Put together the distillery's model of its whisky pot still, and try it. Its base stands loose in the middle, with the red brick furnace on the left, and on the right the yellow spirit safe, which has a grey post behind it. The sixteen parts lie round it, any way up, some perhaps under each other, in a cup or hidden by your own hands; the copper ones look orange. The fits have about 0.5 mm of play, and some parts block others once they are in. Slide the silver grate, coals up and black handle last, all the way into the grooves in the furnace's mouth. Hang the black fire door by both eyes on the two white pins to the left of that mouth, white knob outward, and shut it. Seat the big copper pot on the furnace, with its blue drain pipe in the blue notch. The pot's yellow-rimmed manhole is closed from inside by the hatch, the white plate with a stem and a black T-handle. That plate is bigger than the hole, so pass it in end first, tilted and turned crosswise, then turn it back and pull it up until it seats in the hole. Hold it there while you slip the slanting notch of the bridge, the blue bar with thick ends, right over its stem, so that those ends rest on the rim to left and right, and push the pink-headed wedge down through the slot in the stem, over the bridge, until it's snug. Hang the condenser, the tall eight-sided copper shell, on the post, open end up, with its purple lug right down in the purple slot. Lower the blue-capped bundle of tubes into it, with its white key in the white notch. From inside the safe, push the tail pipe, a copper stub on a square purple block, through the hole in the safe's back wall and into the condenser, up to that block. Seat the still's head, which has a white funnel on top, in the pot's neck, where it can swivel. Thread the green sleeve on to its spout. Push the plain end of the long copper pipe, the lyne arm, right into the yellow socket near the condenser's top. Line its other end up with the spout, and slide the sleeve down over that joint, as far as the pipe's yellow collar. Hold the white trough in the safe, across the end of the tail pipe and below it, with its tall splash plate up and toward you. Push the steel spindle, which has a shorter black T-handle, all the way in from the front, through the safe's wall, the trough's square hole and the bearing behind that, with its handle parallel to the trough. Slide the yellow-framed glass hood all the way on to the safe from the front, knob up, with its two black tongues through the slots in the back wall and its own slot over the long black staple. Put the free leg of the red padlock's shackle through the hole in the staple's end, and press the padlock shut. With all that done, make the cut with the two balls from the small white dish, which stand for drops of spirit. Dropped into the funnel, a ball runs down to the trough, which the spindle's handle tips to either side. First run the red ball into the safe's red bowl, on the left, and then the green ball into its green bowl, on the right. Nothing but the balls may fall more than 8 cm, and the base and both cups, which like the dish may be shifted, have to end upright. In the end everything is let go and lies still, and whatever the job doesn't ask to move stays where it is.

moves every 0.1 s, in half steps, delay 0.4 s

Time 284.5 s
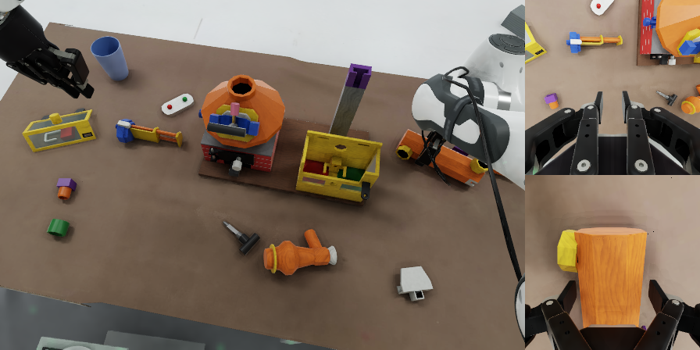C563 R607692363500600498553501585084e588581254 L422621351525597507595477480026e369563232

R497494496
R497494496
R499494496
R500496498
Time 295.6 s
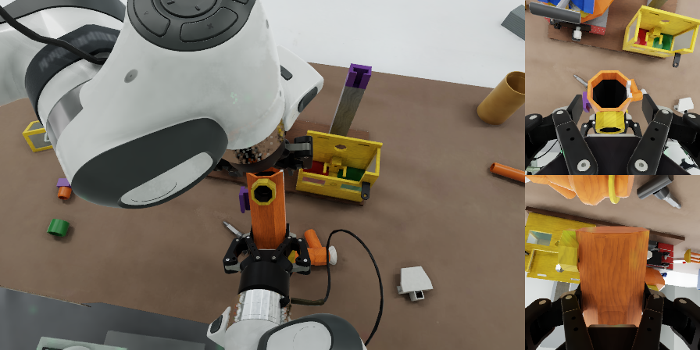C563 R506653301510553584401512504059e585558191 L503619311514597520599487496074e393559233

hold
hold
hold
hold
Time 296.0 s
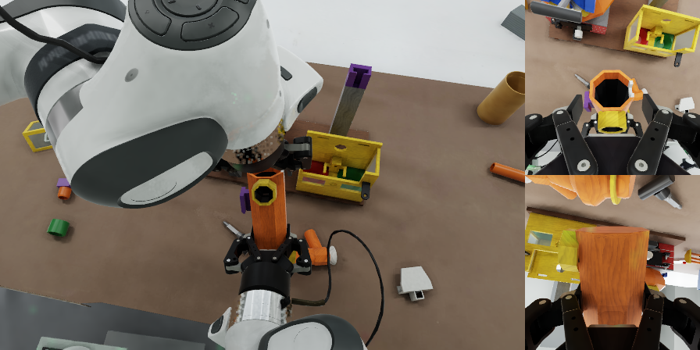C563 R506653300510553584401513504059e586558191 L503619311513597520599487496074e393559233

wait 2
L500508500
L502514500502500500500
L504528501
L505538503502498500500
L507536503
L509536504
L509532506
L509530506
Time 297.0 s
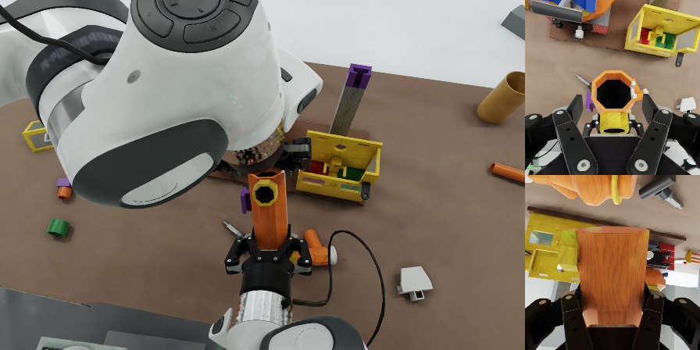C563 R507653300510552585401513504059e586558191 L503620311513597520599488496074e393559233

L507530507
L505522507
L505522507
L505522507
